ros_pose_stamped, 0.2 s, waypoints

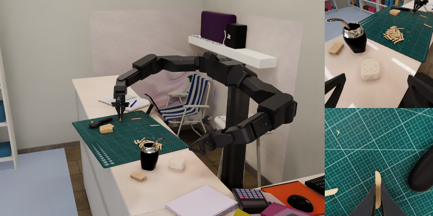R 573 -192 17, 12 34 -93, 93 -37 -1, 7. L 397 493 126, 58 -69 -43, -77 -64 0, 99. Camera 982 1689 772, -32 -88 -34, -94 34 0
right_pose: {position: {x: 0.5729, y: -0.1917, z: 0.0169}, orientation: {x: -0.813, y: -0.553, z: -0.150, w: 0.107}}
right_gripper: {position: 0.0072}
left_pose: {position: {x: 0.3971, y: 0.4927, z: 0.1261}, orientation: {x: 0.766, y: -0.357, z: 0.483, w: 0.227}}
left_gripper: {position: 0.0994}

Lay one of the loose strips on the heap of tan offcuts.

right_pose: {position: {x: 0.5736, y: -0.1898, z: 0.0569}, orientation: {x: -0.807, y: -0.560, z: -0.156, w: 0.107}}
right_gripper: {position: 0.0017}
left_pose: {position: {x: 0.3975, y: 0.4928, z: 0.1261}, orientation: {x: 0.766, y: -0.362, z: 0.482, w: 0.226}}
left_gripper: {position: 0.1000}
